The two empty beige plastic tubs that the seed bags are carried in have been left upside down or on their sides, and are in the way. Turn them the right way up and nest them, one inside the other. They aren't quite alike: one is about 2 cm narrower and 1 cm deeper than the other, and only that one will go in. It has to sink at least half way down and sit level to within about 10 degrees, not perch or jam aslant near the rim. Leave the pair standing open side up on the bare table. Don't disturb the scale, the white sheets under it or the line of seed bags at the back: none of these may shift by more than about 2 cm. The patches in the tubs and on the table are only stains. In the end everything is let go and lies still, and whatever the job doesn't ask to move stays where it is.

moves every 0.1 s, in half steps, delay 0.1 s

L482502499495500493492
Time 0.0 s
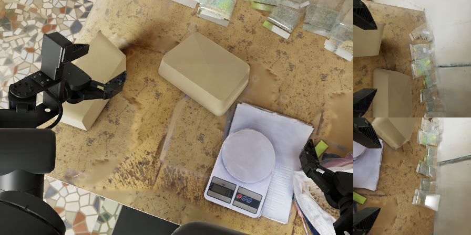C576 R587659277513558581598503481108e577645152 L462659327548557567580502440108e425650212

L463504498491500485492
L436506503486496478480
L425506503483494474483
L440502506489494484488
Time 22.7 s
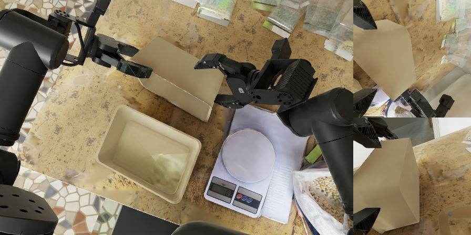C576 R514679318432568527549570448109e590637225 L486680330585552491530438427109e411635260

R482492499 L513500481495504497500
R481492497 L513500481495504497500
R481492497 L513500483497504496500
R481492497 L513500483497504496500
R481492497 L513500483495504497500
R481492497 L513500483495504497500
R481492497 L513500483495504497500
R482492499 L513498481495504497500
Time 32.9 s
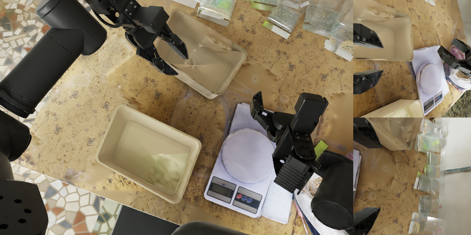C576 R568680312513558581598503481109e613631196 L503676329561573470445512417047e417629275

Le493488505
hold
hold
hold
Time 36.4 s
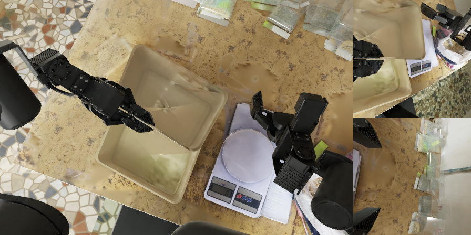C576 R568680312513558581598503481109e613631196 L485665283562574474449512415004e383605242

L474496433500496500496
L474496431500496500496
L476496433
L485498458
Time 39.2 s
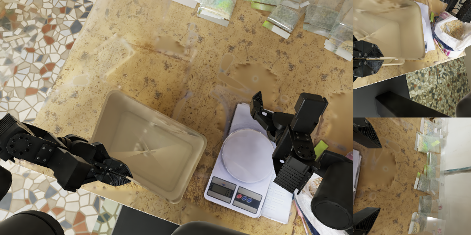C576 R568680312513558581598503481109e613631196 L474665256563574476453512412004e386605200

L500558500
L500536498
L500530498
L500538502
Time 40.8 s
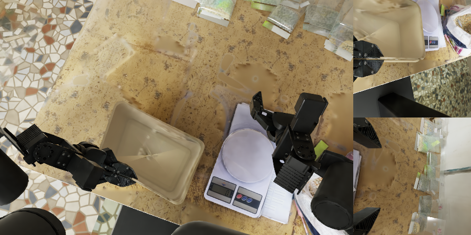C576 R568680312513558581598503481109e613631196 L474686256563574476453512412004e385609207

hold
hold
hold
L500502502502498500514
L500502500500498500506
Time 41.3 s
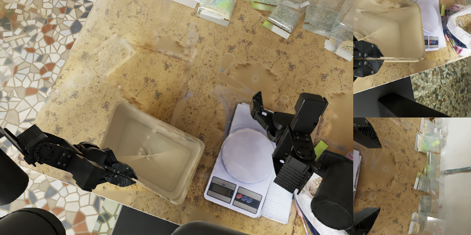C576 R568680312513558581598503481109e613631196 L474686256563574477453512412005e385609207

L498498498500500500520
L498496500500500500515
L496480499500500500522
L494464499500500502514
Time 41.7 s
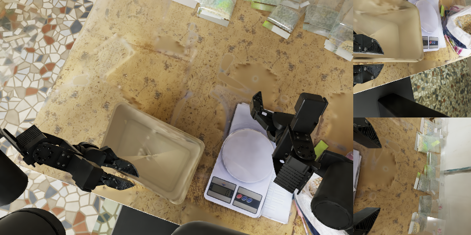C576 R568680312513558581598503481109e613631196 L473685256564574476453512412024e385608206

L485444496500498502513
L477430494502498500507
L456424489502498502519
L439424486502500502516
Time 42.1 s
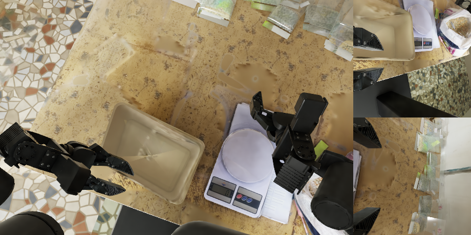C576 R568680312513558581598503481109e613631196 L471675255564573476454512412037e386605201

L422426483502500502528
L412428483501498504520
L442460492501496504513
L476492502503496504505
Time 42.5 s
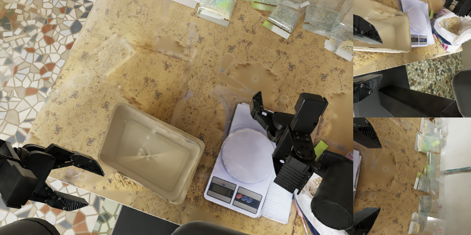C576 R568680312513558581598503481109e613631196 L457658251564573476453512412066e390596187

L496500501
hold
hold
hold
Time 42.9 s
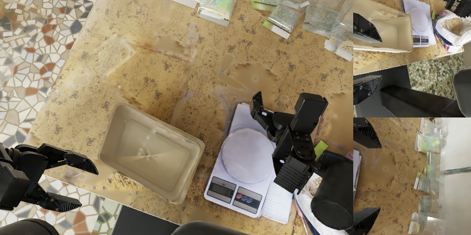C576 R568680312513558581598503481109e613631196 L455657251564574477454513412069e391595186

hold
hold
hold
hold
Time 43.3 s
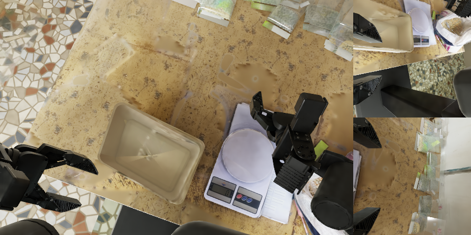C576 R568680312513558581598503481109e613631196 L455657251563574477454512412069e391595185

hold
hold
hold
hold
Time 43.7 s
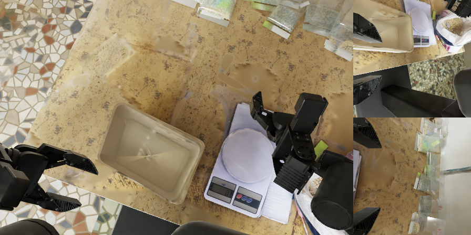C576 R568680312513558581598503481109e613631196 L455657251563574477454513412069e391595185

hold
hold
hold
hold
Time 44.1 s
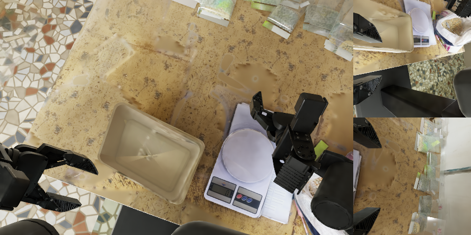C576 R568680312513558581598503481109e613631196 L455657251563574477454513412069e391595185

done
